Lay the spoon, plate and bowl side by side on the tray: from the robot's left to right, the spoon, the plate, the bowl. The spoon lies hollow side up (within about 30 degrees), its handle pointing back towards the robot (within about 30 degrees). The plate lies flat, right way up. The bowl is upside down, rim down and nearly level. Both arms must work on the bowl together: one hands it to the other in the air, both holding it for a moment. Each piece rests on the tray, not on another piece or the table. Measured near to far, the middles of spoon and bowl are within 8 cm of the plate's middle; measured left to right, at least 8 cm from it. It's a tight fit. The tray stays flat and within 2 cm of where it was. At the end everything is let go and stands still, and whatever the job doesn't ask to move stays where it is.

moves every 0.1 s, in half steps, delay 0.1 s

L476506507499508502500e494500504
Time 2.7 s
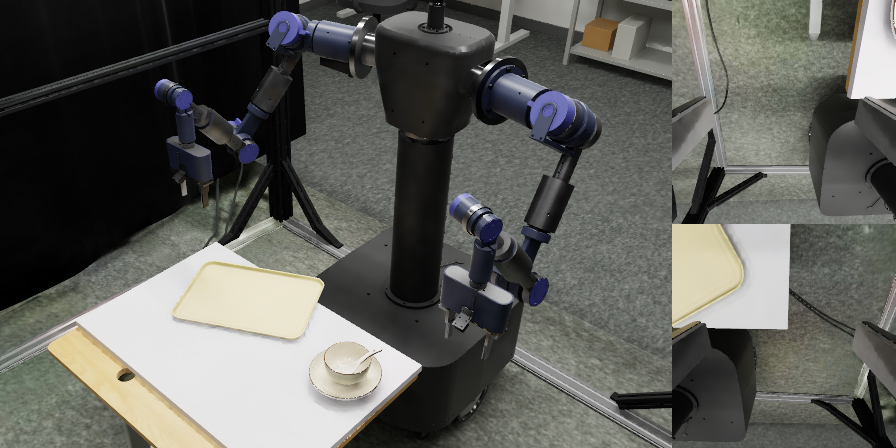C534 R394787707500600496425503566089e427771757 L570784552496600501427497568090e611772589

R496496499 L413524525494528506500e481502517
R496496499 L345542556490550511500e465504532
L305552591489562513500e456504542
L302552617488564515500e452502547
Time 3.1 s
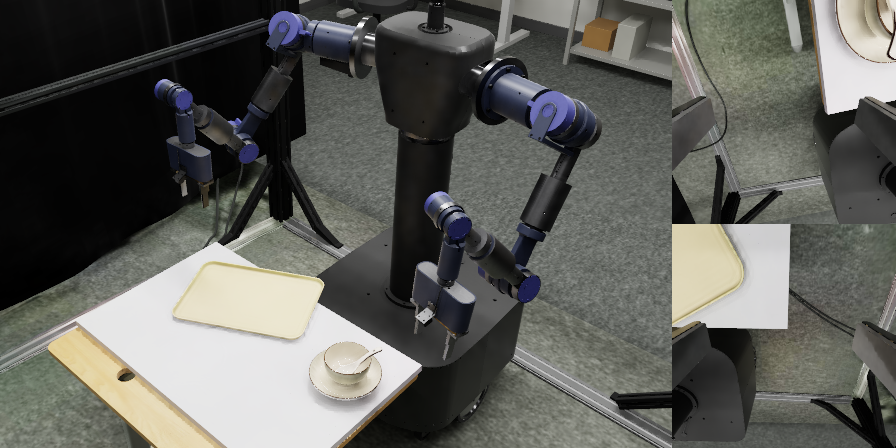C534 R394787707500600496425503566089e427771758 L546789560490599497447497585090e606772593

L333542620490556516500e460502543
L396526586494536511500e475500529
L461510533497514503500e490500509
L492504504
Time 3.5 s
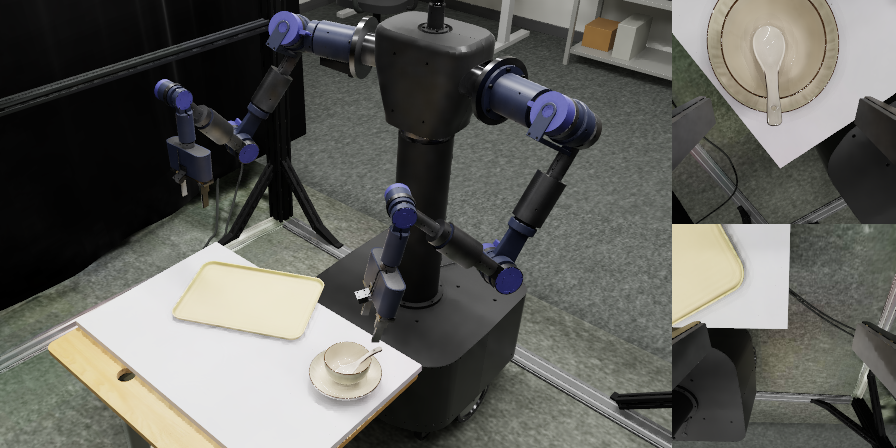C534 R394787707500600496425503566089e427771758 L518796581480598497479499598090e599773600

hold
hold
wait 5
L507510498502496494480
L512520496504492489480
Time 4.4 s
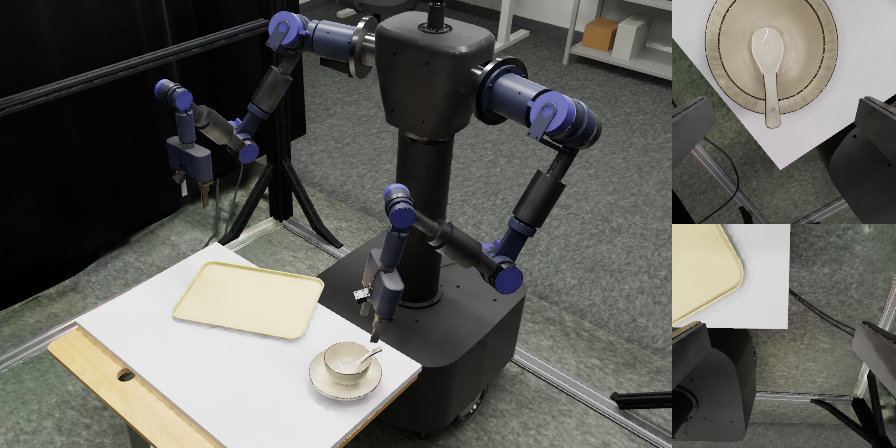C534 R394787707500600496425503567089e427771758 L518797581481598497479499598083e598773600

L515526495505492487492
L508516496503496491500
L507514498503496492478
L509516499503494491478
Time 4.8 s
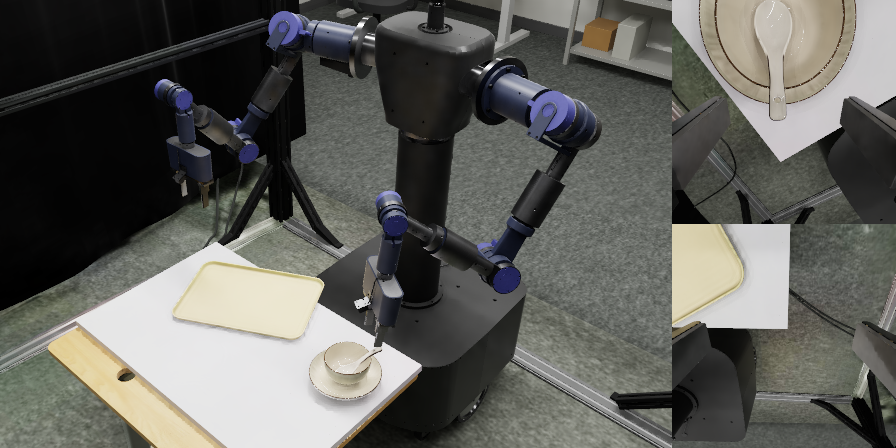C534 R394787707500600496425503567089e427771758 L520802580489599498475499597064e597772600

L510520497501494490492
L508518496501494490500
L507514498503496492500
L503512499501498496490
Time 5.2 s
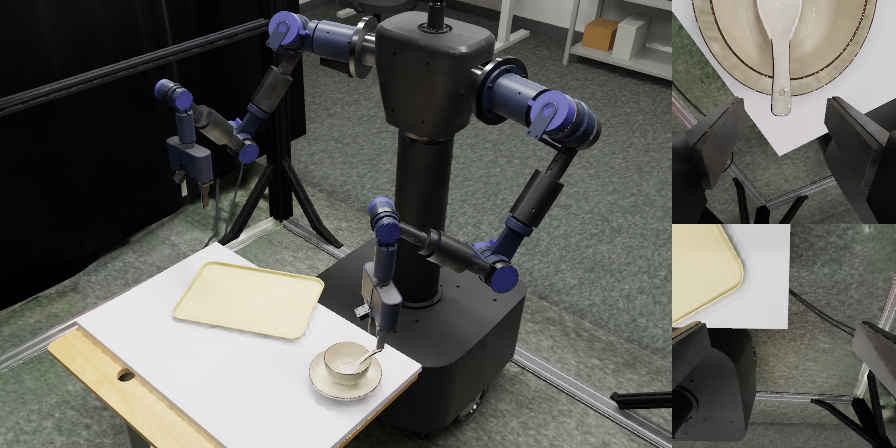C534 R394787707500600496425503567089e427771758 L522805579496600500471499596050e596771600

L502512501501498498490
L502512501
L503512499
L503512499
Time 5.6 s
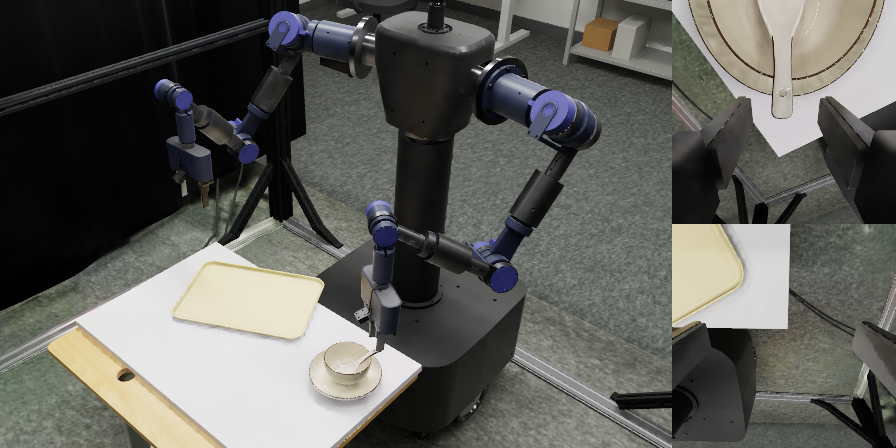C534 R394787707500600496425503567089e427771758 L522807579497600500470499595041e595771600

L500510500501500498500
L500508500
L500508500
L502508501501498498500
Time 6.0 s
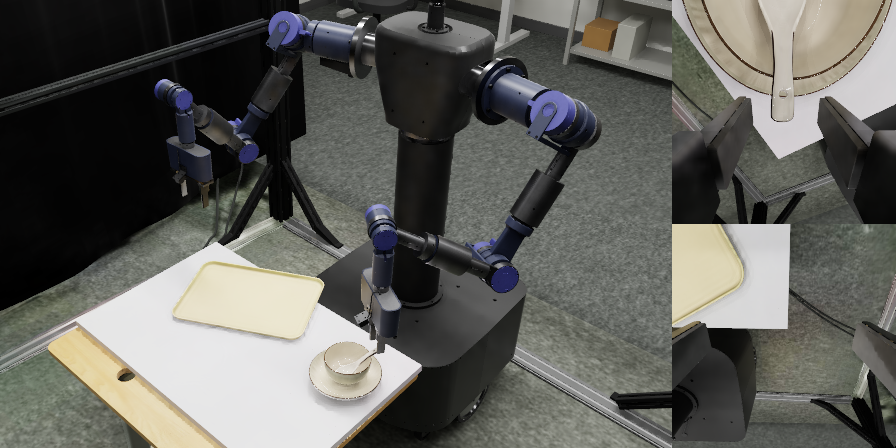C534 R394787707500600496425503567089e427771758 L522809579498600501469499595041e596772601

L502506501
L500506500
L501506498
L500504500
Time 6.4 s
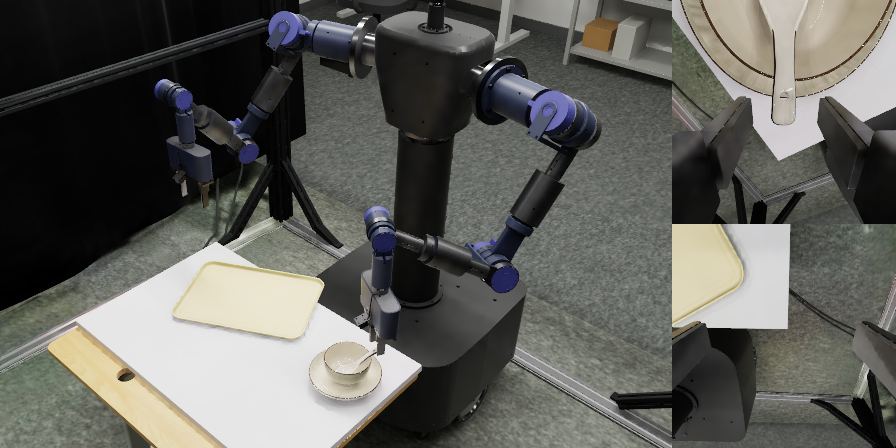C534 R394787707500600496425503567089e427771758 L522811579499600501469499595041e596772601

L500504500
L500506500
L502506501
L502504501
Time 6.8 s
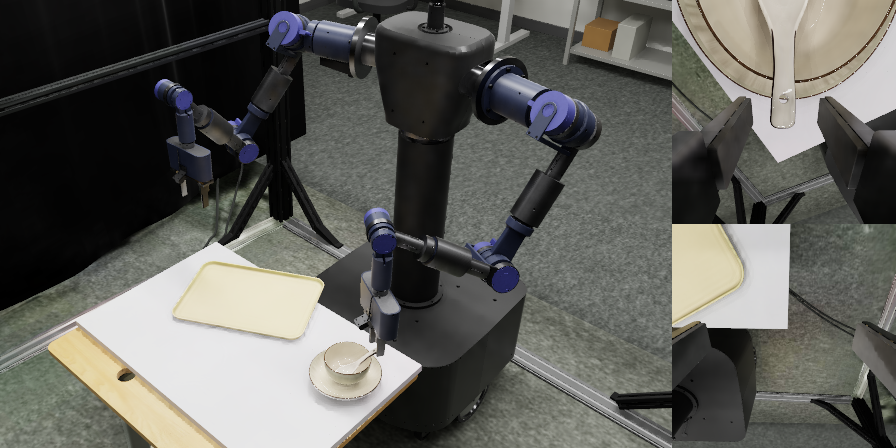C534 R394787707500600496425503567089e427771758 L522812579499600501469499595041e597772601

L500504500
L500506500501500498500
L501506498
L501504498
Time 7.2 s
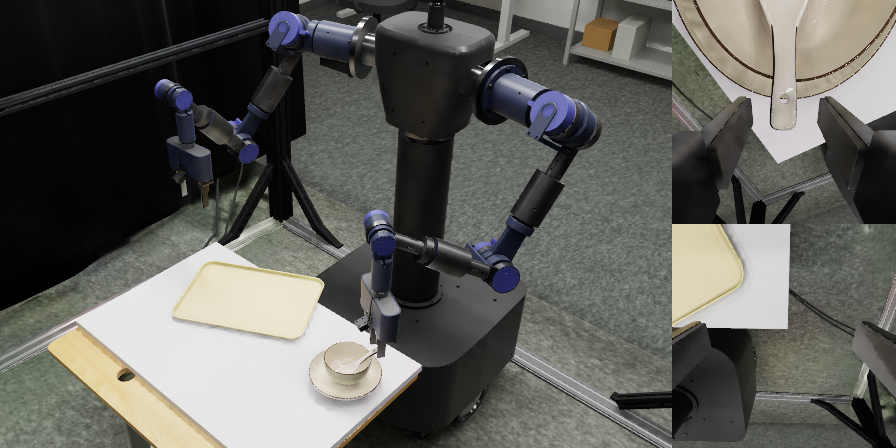C534 R394787707500600496425503567089e427771758 L523813579500600501469499595041e597772601

hold
hold
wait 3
L500500500500498500460
L500500500500498500460
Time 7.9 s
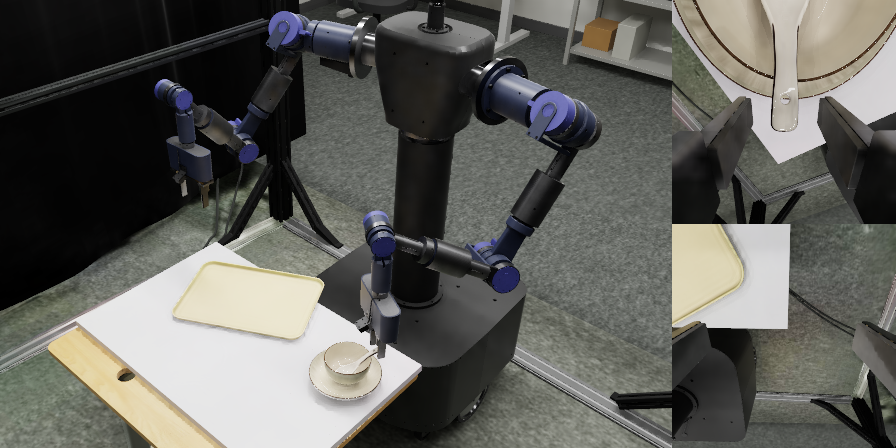C534 R394787707500600496425503567089e427771758 L523813579500600501469499595032e597772601

L499500502500500500478
L500500500500500500483
L500500500500500500483
L500500500500500500483
L494466506495500513490
L486430510490500528490
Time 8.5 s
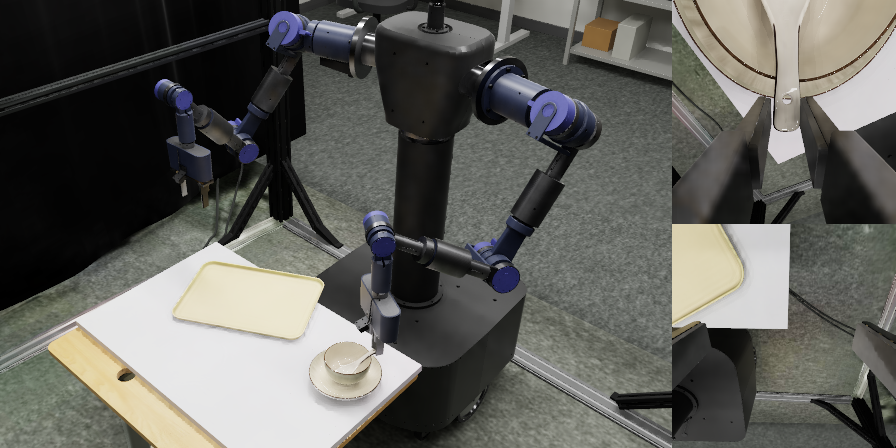C534 R394787707500600496425503567089e427771758 L522812579498600500468499595018e597772601

L485420512489502532490
L487420512489502532490
L494454506493500519490
L499490502
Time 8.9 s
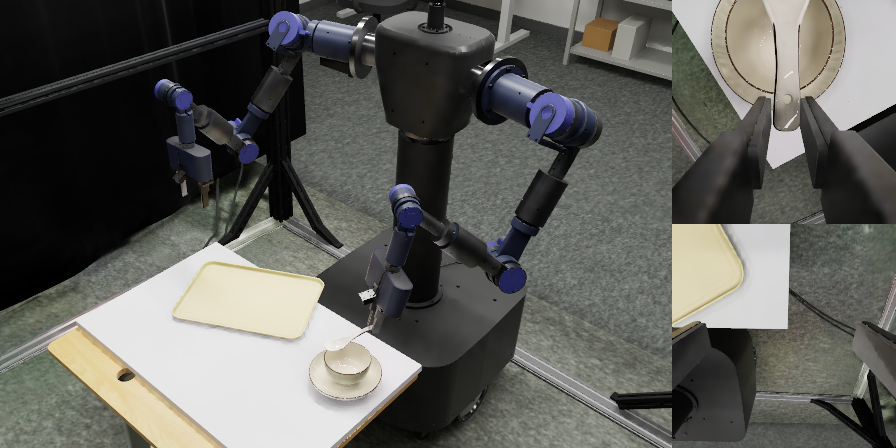C534 R394787707500600496425503567089e427771758 L519797581477597493469499595018e602775604

hold
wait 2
L497500503e498500499
L487502514502498501490e491498501
L473506529503494499490e482494502
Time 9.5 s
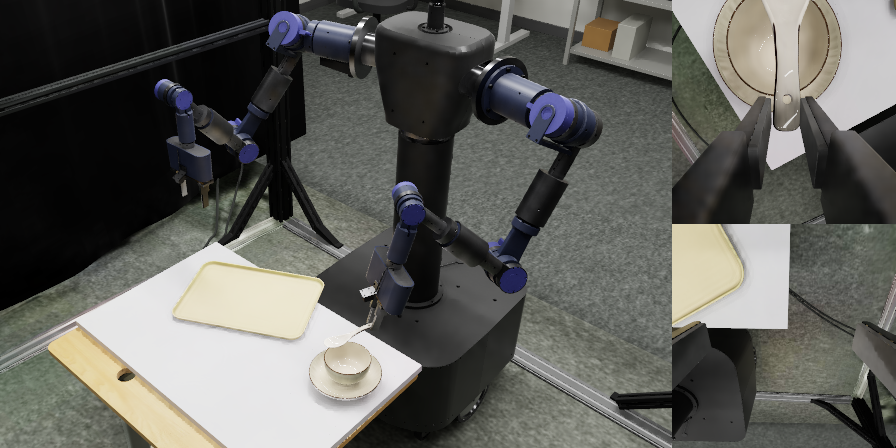C534 R394787707500600496425503567089e427771758 L519796582476597493468499595018e602775604

L460510543503492499490e473492503
L448510558504490499490e466490505
L442512569505488498490e459486509
L439512578503486497490e454484509
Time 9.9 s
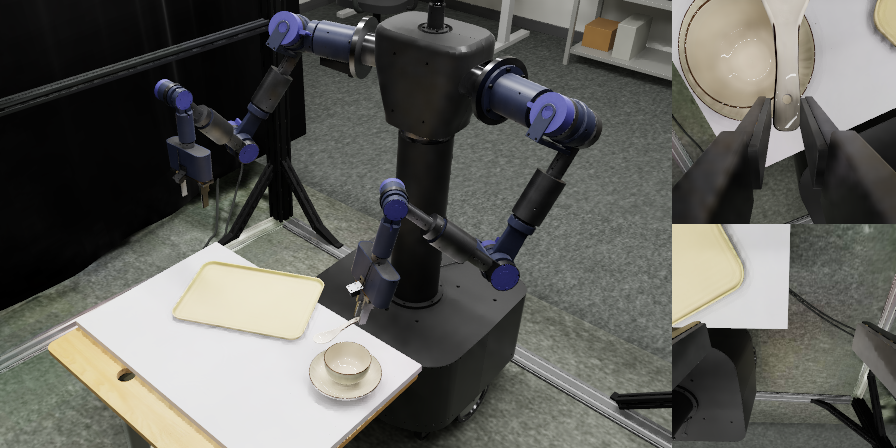C534 R394787707500600496425503567089e427771758 L510799592477597494461497592018e597773605

L439514583503484499490e454482511
L437516588501482498490e450480514
L442516588499480497490e448476516
L444516588496478499490e447474518
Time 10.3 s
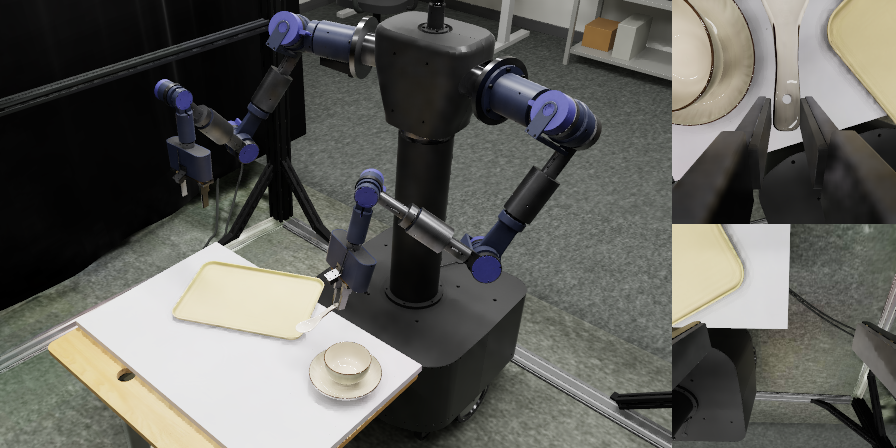C534 R394787707500600496425503567089e427771758 L497802610480598492448496585018e587769608

L449518584496476501490e449474518
L456518578493478502490e453474520
L460518571492478504490e453472520
L464516566492476506490e455472520
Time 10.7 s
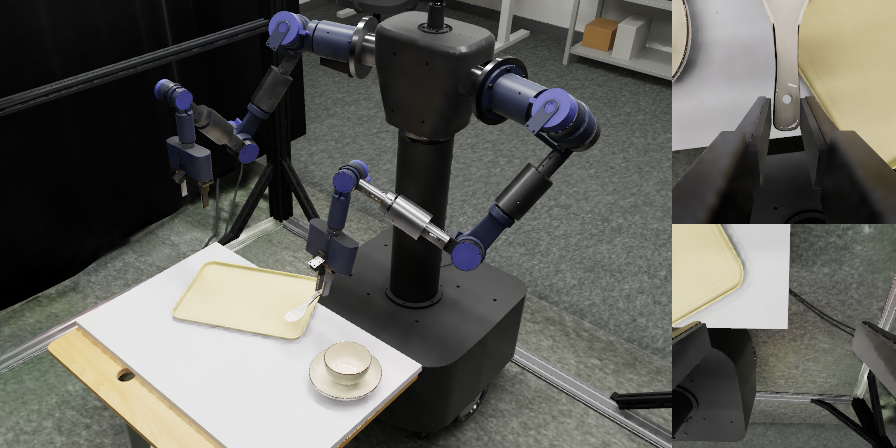C534 R394787707500600496425503567089e427771758 L487806627482597485433499574018e576764612

L468516555490478505490e457472521
L472514545490480505490e461472520
L477510536491482507490e466476518
L479508529493484508490e473480516
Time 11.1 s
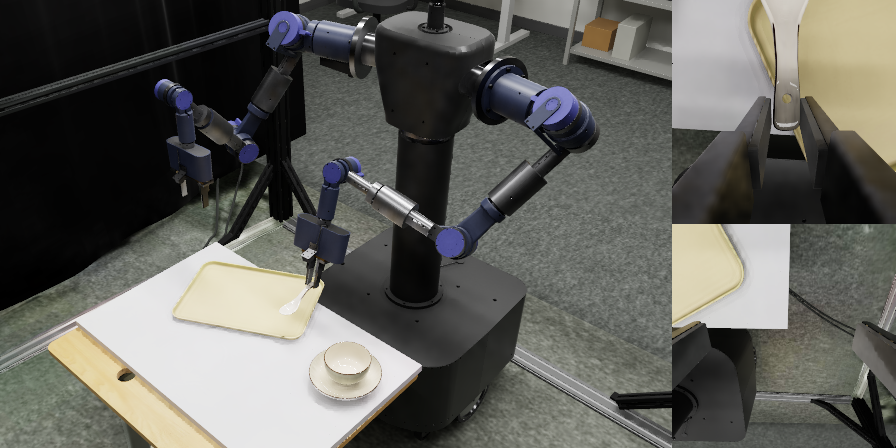C534 R394787707500600496425503567089e427771758 L481810637481595476422501563018e568759615

L485508520494486506490e478484514
L488504515494490504490e483486511
L493502508497496501490e489492507
L497500503e497498503
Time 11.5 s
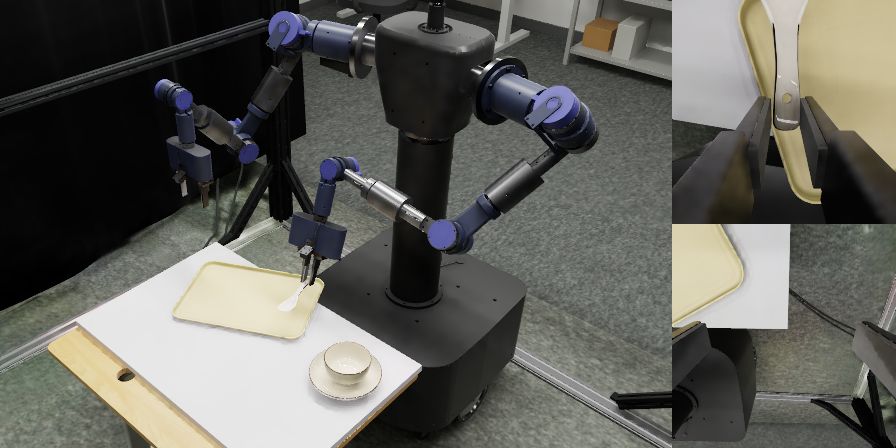C534 R394787707500600496425503567089e427771758 L478811642480593469416500554018e564755618

hold
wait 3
L498512499
L498524499
L498526499
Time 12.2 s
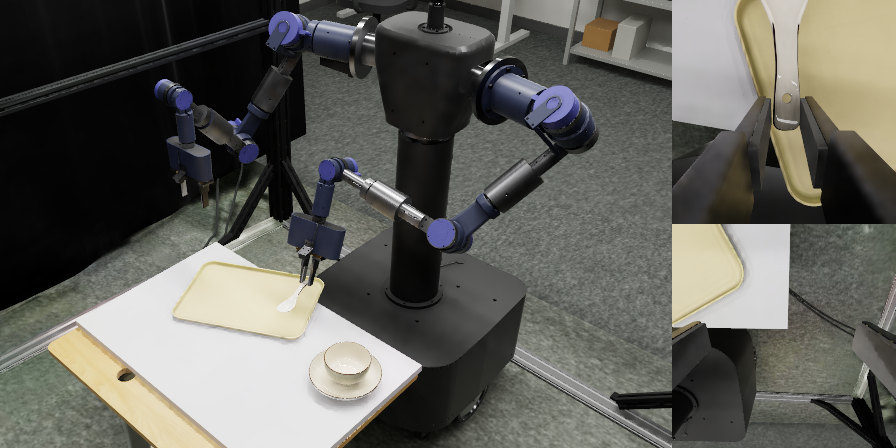C534 R394787707500600496425503567089e427771758 L477812642480593469416499554018e563755618

L498522499e493490483
L499520497e491486478
L496516494
L496512499
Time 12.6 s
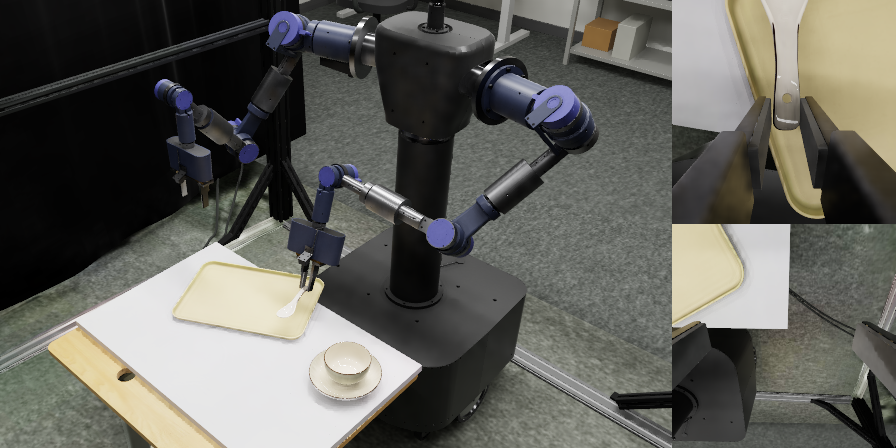C534 R394787707500600496425503567089e427771758 L477817642480593470416499554018e563754616

L498512499
L500514500e493490485
L498512499e490486482
L499510497
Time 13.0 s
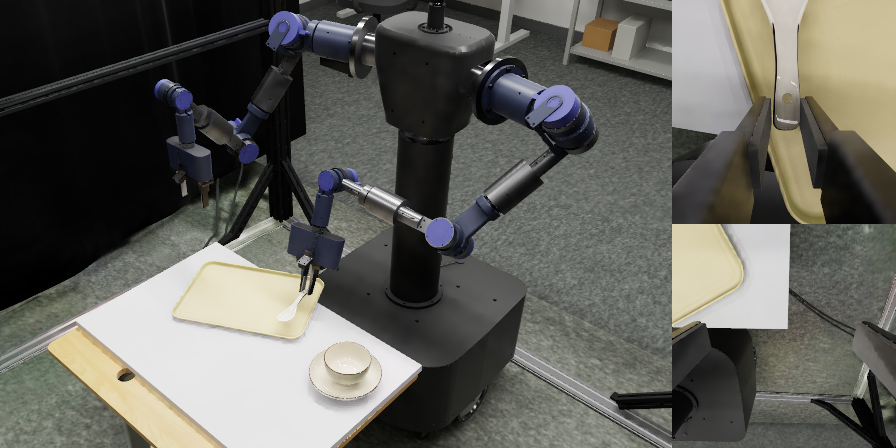C534 R394787707500600496425503567089e427771758 L477820643480593470416500554018e562753616

L499510497
L500510500
L500508500
L498506499e490486486
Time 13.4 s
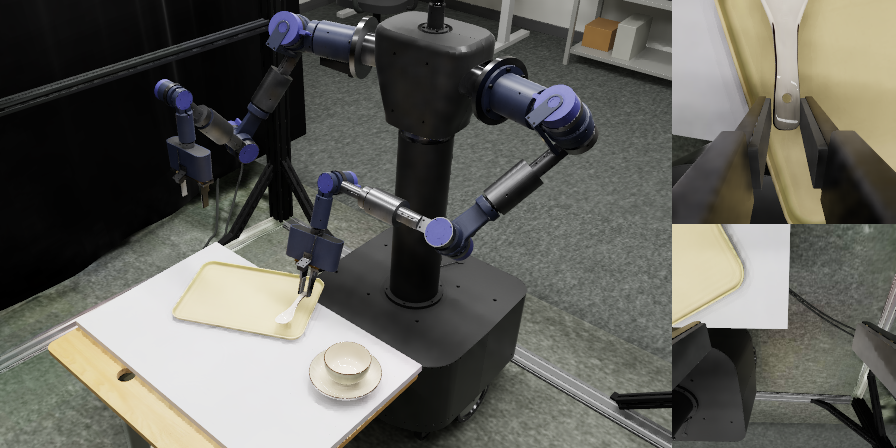C534 R394787707500600496425503567089e427771758 L476822642480593469416499554018e561752614

L498506499e489484483
L499504496
L499506497
L498506499
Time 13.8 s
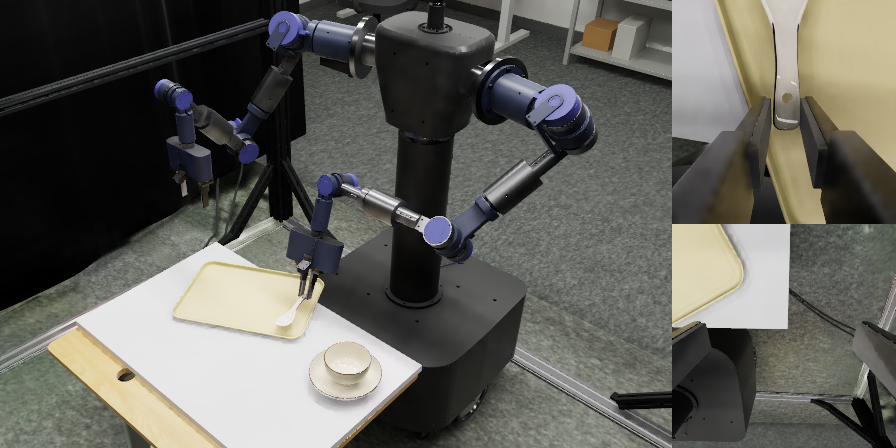C534 R394787707500600496425503567089e427771758 L476824642480593469416500554018e560750613

L500504500
L500504500e491488488
L500504500e489486488
L497502497
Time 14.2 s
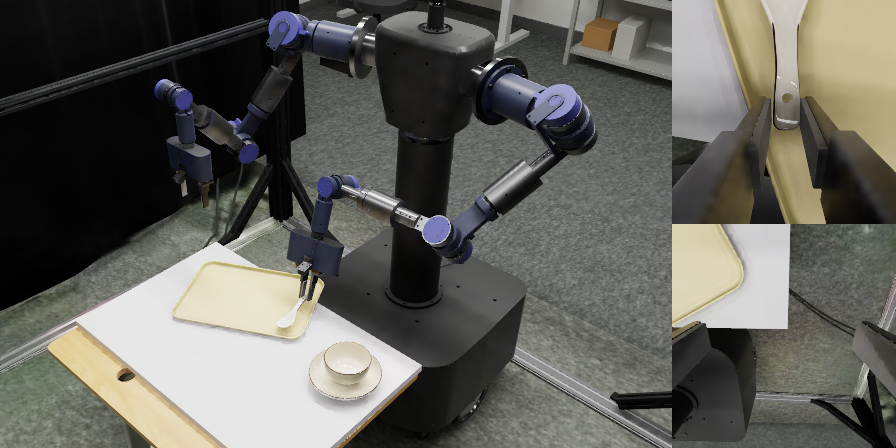C534 R394787707500600496425503567089e427771758 L476825642480593469416500554018e560750612

L498504499
L500506500
L500506500
L500504500e493488491
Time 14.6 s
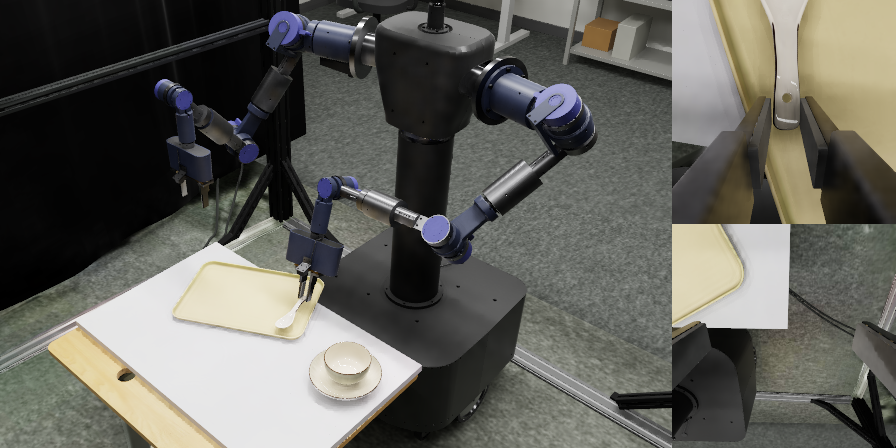C534 R394787707500600496425503567089e427771758 L476825642480593469416500554018e559749611

L500504500e491486488
L497500497
hold
hold
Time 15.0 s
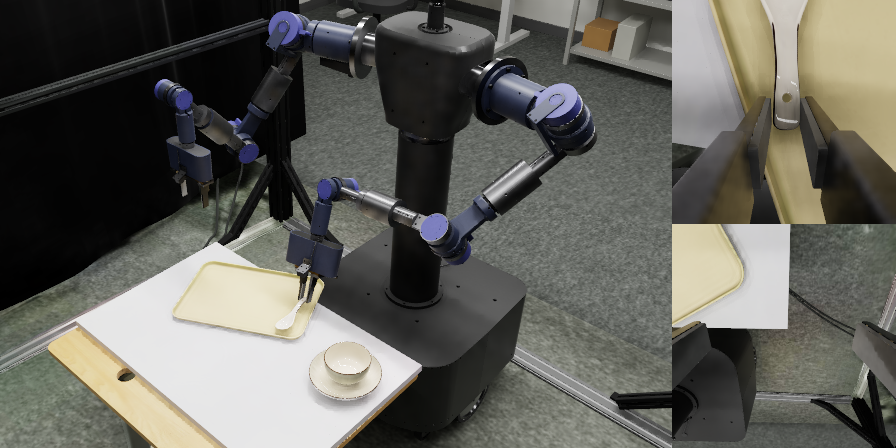C534 R394787707500600496425503567089e427771758 L476826641480593469416500554018e558747610

hold
hold
L500500500500498500516
L500500500500500500516
L500500500500500500508
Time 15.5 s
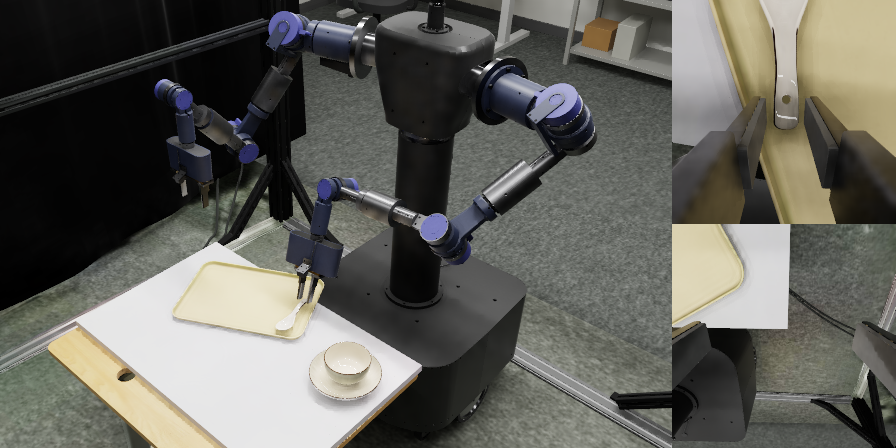C534 R394787707500600496425503567089e427771758 L476826641480593469415500553029e558747610

hold
hold
hold
L502466494
L503430492
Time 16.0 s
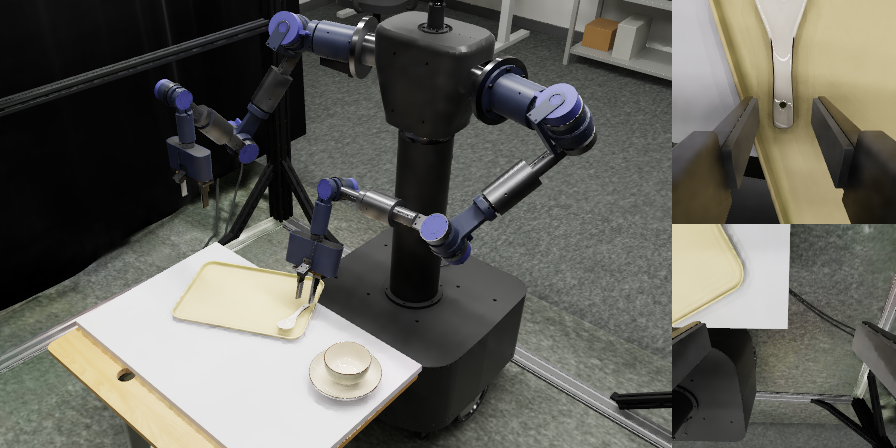C534 R394787707500600496425503567089e427771758 L476825642480593469416500554033e558747610

L506422477
L511426463
L511428457
L511430457
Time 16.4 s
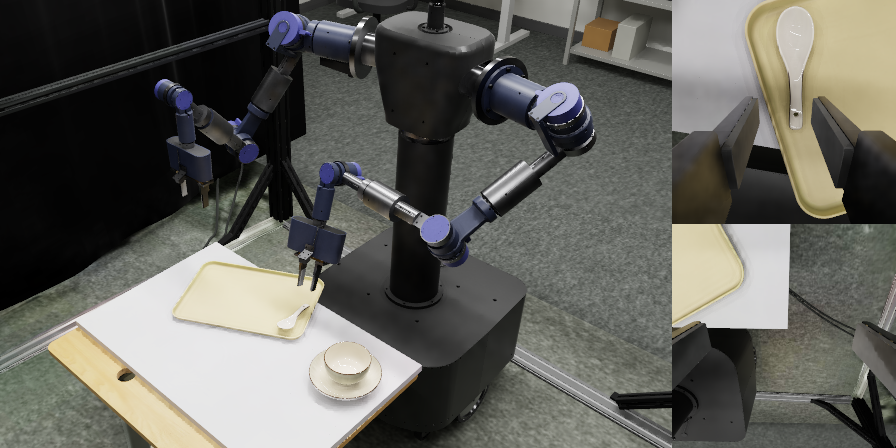C534 R394787707500600496425503567089e427771758 L477812637480593469415500553033e557744604

L507460473e499480466
L503490492e497488484
L500500500
hold
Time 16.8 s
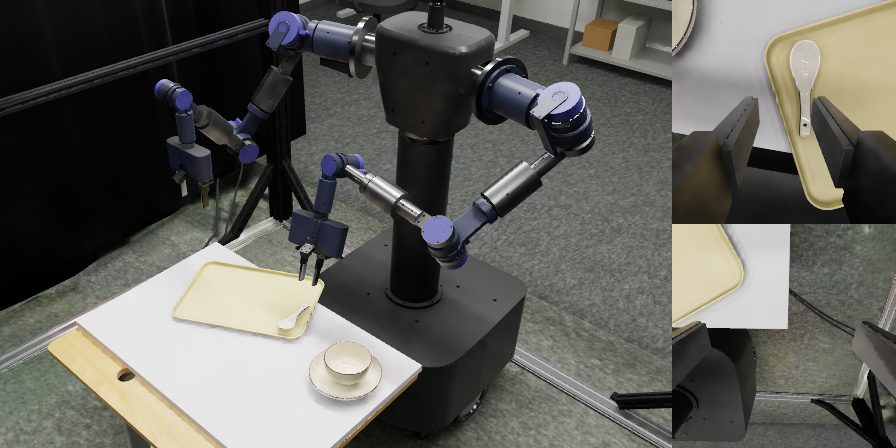C534 R394787707500600496425503567089e427771758 L479802632480593469415500553033e557740597

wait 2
L503500492e506504494
L511502474508500496500e519514481
L522504448516500491500e538528469
L536508421519498488500e557538458
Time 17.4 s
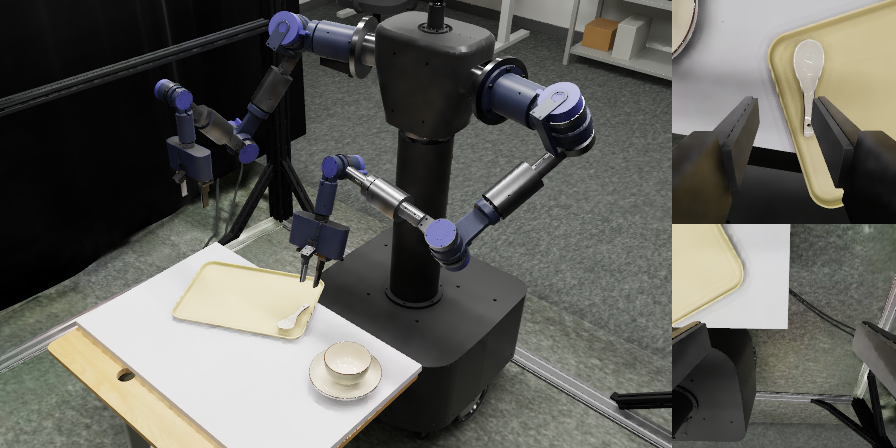C534 R394787707500600496425503567089e427771758 L480803630481594471416499554033e558741595

L548510398524498487500e572546453
L561512379525498490500e588550448
L573512363526496492500e598548450
L584512358524496493500e601544455
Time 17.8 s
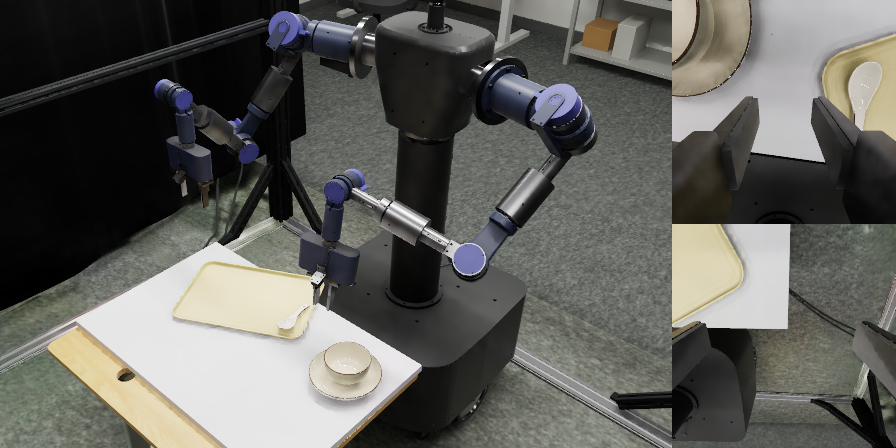C534 R394787707500600496425503567089e427771758 L491804606490599489416497554033e575751585

L593512355520494497500e603538460
L596510366517496500500e599532467
L586506388512496502500e584524477
L571504412508496503500e565516483
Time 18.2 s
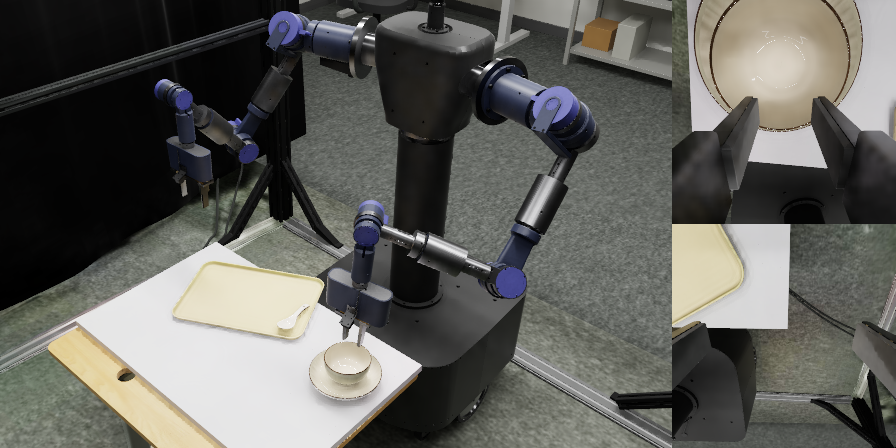C534 R394787707500600496425503567089e427771758 L507806580492600502415492552033e594758577

L546502448e539508490
L519502481e514502496
L503500497
hold
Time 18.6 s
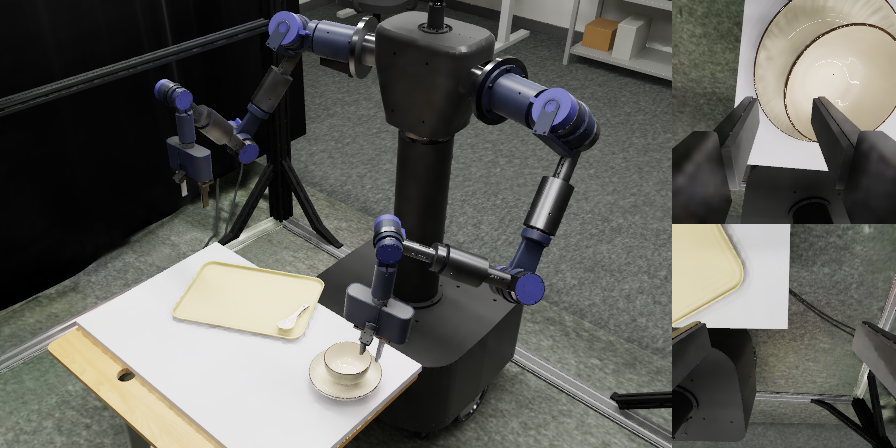C534 R394787707500600496425503567089e427771758 L517806567490599506414489549033e603761575

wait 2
L499512502
L497522501
L499524502
L499520504
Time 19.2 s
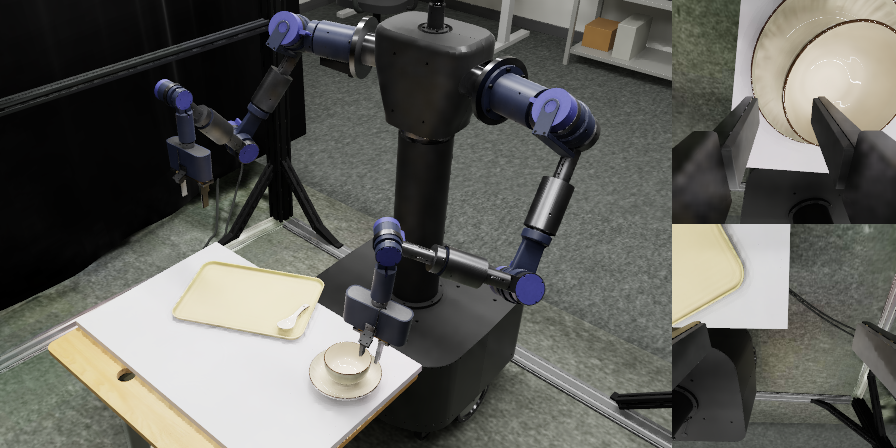C534 R394787707500600496425503567089e427771757 L517808568490599506414489550033e604761575

L499518504
L497516501
L497512501
L499512502
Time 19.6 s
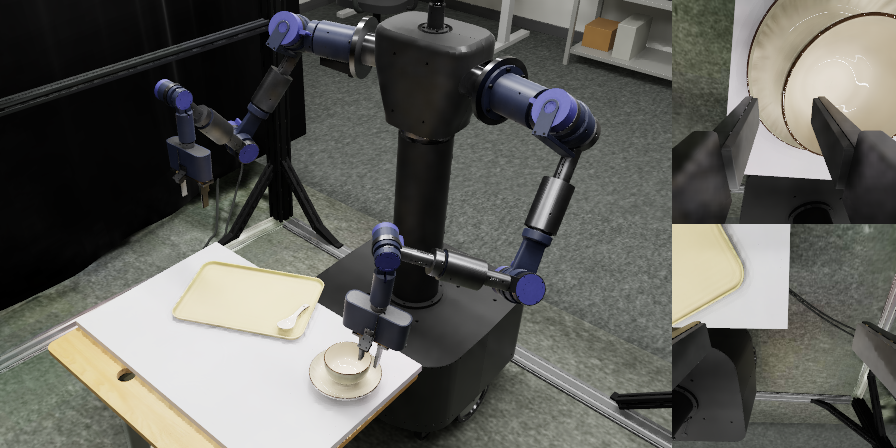C534 R394787707500600496425503567089e427771757 L516812568490599506414489550033e604762576

L500512500
L500512500
L499510502
L499510502
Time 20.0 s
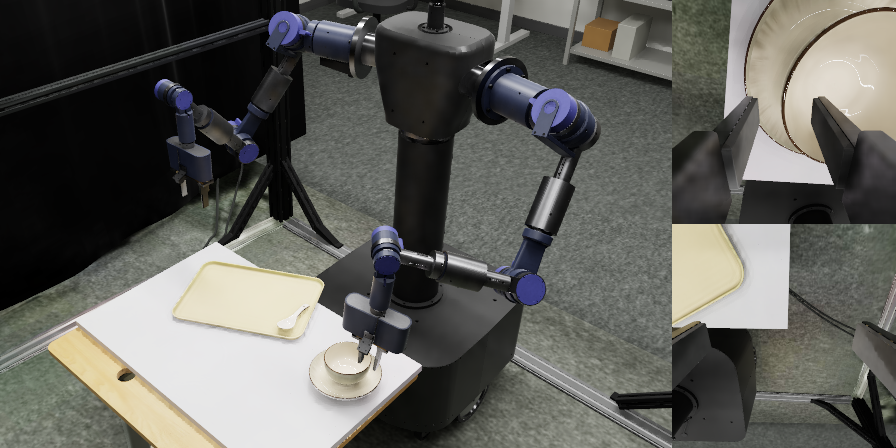C534 R394787707500600496425503567089e427771757 L516814568490599506414489550033e605762577

L498508499
L498508499
L499506502
L499506502
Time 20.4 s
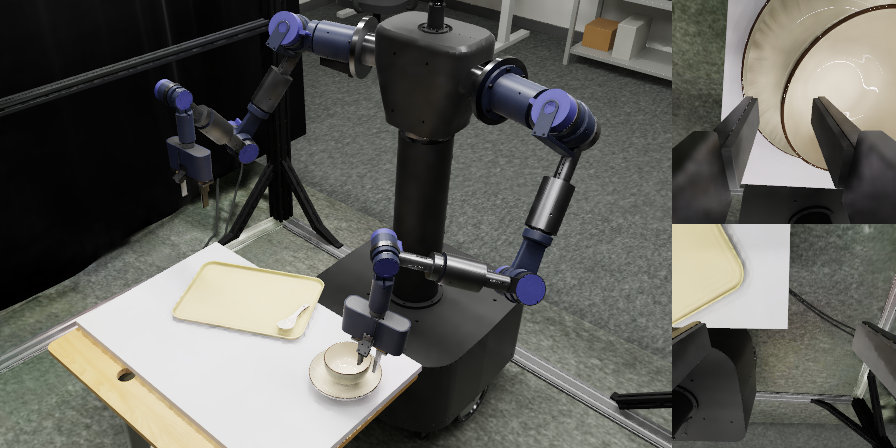C534 R394787707500600496425503567089e427771757 L516816568490599506414489550033e605763577

L500506500
L500506500
L500506500
L500504500
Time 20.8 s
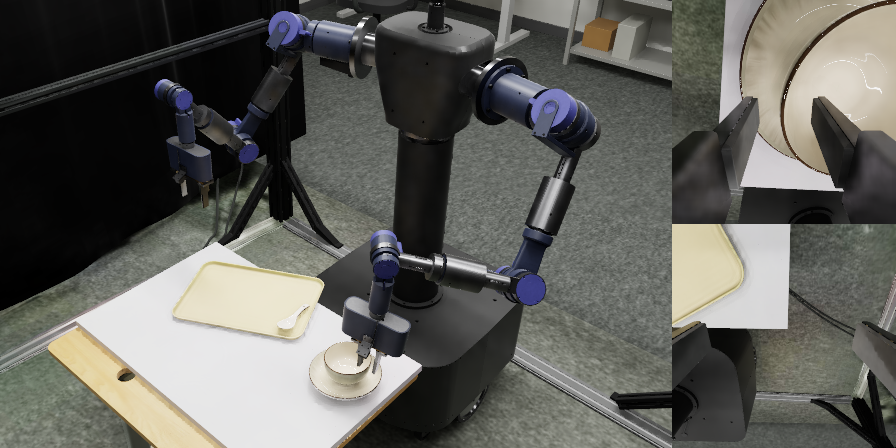C534 R394787707500600496425503567089e427771757 L516817569490599506414489550033e605763577

L500504500
L500504500
L498504499
L500506500
